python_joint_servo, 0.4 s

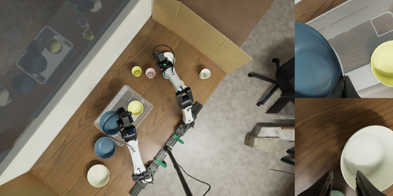R joints -27 128 105 -46 9 -11, 445 -515 91, 23 -30 -93, -36 -91 20, 28. L joints -38 115 112 -58 -16 -5, 423 -6 219, 52 -4 -85, -40 -89 -21, 3. Camera 307 -146 1443, 5 -6 -100, -79 -61 0
right.servo_j([-0.469, 2.227, 1.832, -0.811, 0.164, -0.189])
right.gripper.move(0.028)
left.servo_j([-0.660, 2.009, 1.950, -1.016, -0.275, -0.089])
left.gripper.move(0.003)

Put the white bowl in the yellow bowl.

right.servo_j([-0.479, 2.257, 1.763, -0.713, 0.156, -0.201])
right.gripper.move(0.029)
left.servo_j([-0.691, 2.046, 1.727, -0.781, -0.313, -0.129])
left.gripper.move(0.000)
